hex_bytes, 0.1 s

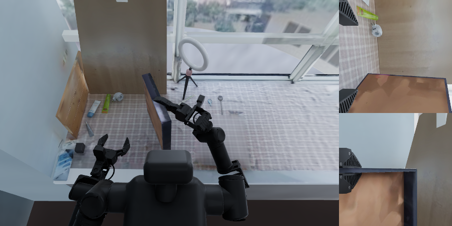R -48 836 601, -87 2 49, 1 100 -1, 8. L -262 1022 499, 17 26 95, 98 -2 -17, 108. Camera 1215, 1 85 53, 100 -2 0

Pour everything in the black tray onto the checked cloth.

81481081E8137FE83BFFF800800800800800800000
